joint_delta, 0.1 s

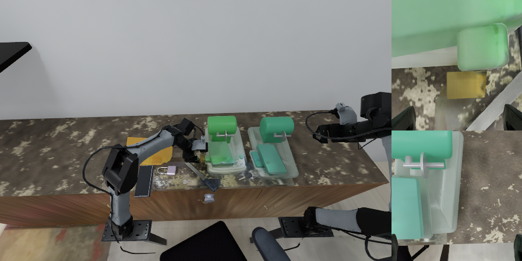R joints -14 76 99 -83 -5 -13, 275 -451 317, 50 -3 -87, -1 -100 3, 98. L joints -36 116 91 -46 24 52, 326 73 96, 0 -50 -86, -100 3 -1, 72. Camera -91 69 838, 62 1 -79, -2 -100 -3

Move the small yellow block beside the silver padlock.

L486531477543497489499
